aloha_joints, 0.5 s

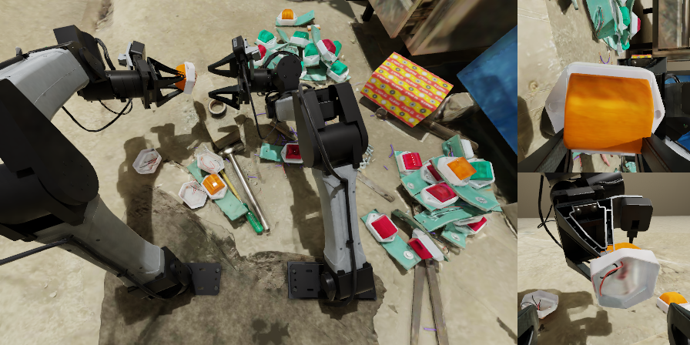R joints 16 146 95 85 -81 33, 462 113 175, -13 99 9, 99 13 0, 83. L joints 22 115 90 -45 66 -13, 453 200 177, 47 -79 -39, 6 -41 91, 42. Camera 62 -2 563, 37 0 -93, 1 -100 1
[0.379, 2.002, 1.564, -0.783, 1.144, -0.229, 0.42, 0.272, 2.552, 1.659, 1.478, -1.405, 0.575, 0.85]

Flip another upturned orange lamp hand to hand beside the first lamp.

[0.360, 2.015, 1.613, -0.855, 1.172, -0.236, 0.00, 0.273, 2.560, 1.656, 1.457, -1.399, 0.577, 0.86]
